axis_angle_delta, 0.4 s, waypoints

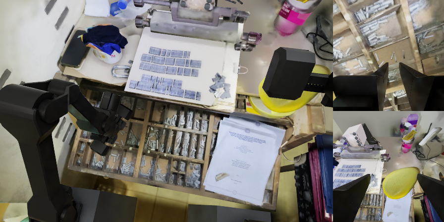R 283 -233 342, 80 -1 -60, -2 -100 -1, 86. L 289 194 -160, 22 1 -98, 89 -42 19, 20. Camera 60 -24 614, 40 5 -92, 12 -99 0

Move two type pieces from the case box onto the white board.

right position: 0.0 0.0 0.0; gripper: 8.6
left position: 1.7 -0.4 -5.4; rotation: -0.27 0.04 -0.96 1.9; gripper: 2.1
